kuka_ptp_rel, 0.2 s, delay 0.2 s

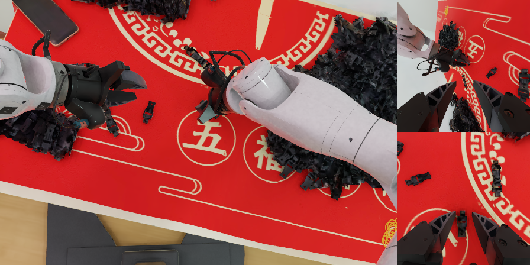R joints -22 -42 -11 -90 75 42 -2, 452 -140 21, 26 27 -93, 73 -69 0, 37. L joints 34 -34 -14 -104 22 -25 -31, 420 27 169, 20 -75 -63, -25 58 -77, 46. Camera 148 -4 846, 27 -13 -96, -2 -99 13

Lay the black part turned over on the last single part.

R: PTP_REL {A1 0.78, A2 -0.08, A3 -1.16, A4 -0.01, A5 0.71, A6 -0.53, A7 -0.13}
R: GRIP(38.0)
L: GRIP(48.1)
